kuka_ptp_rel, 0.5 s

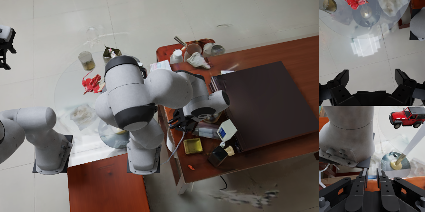R joints -52 -20 -24 -166 1 109 143, 74 -384 136, -5 65 -76, 99 14 6, 17. L joints 8 -46 10 -147 9 102 59, 292 359 370, 0 2 -100, -100 1 0, 85. Camera -391 -327 1260, 45 1 -89, 0 -100 0

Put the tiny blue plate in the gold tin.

R: PTP_REL {A1 -8.13, A2 -0.22, A3 -6.68, A4 3.59, A5 -5.61, A6 0.43, A7 -3.40}
R: GRIP(0.0)
